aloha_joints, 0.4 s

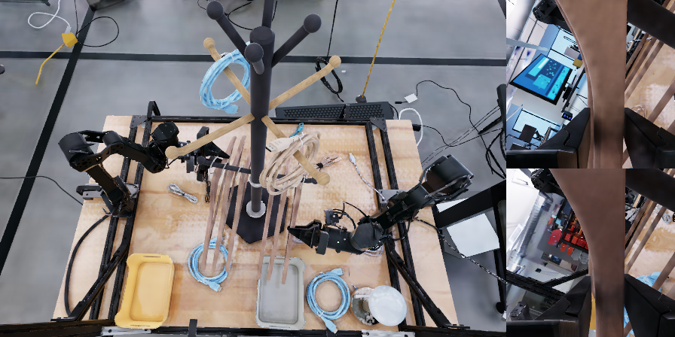R joints 36 91 21 71 47 62, -104 -95 178, 20 98 -1, 47 -10 -87, 19. L joints 40 94 21 71 51 63, 114 104 172, -21 -98 0, -48 10 -87, 18. Camera -308 11 1026, 42 1 -91, 2 -100 0
[0.697, 1.633, 0.372, 1.239, 0.893, 1.092, 0.23, 0.633, 1.593, 0.369, 1.239, 0.813, 1.088, 0.24]

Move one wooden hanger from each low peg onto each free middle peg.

[0.692, 1.489, 0.376, 1.087, 0.891, 1.093, 0.00, 0.664, 1.496, 0.409, 1.103, 0.845, 1.087, 0.00]
